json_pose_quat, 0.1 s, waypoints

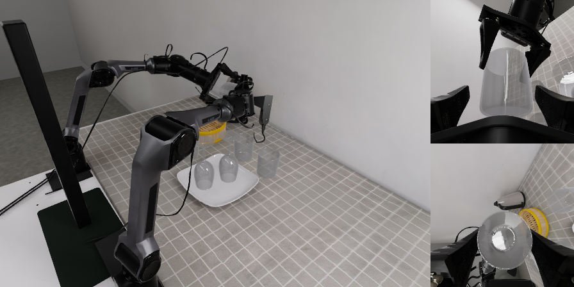R 502 -57 299, 62 72 -31, -27 -17 -95, 80. L 497 1 301, 43 -87 -24, -70 -15 -70, 99. Camera -98 -715 684, 50 67 -54, 80 -60 1
{"right": {"position": [0.502, -0.057, 0.299], "rotation": [0.561, -0.745, 0.313, -0.178], "gripper": 0.080}, "left": {"position": [0.497, 0.001, 0.301], "rotation": [0.094, 0.451, -0.647, 0.608], "gripper": 0.099}}

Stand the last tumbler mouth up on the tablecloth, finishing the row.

{"right": {"position": [0.498, -0.061, 0.302], "rotation": [0.563, -0.743, 0.314, -0.179], "gripper": 0.074}, "left": {"position": [0.483, 0.026, 0.303], "rotation": [0.096, 0.453, -0.653, 0.600]}}
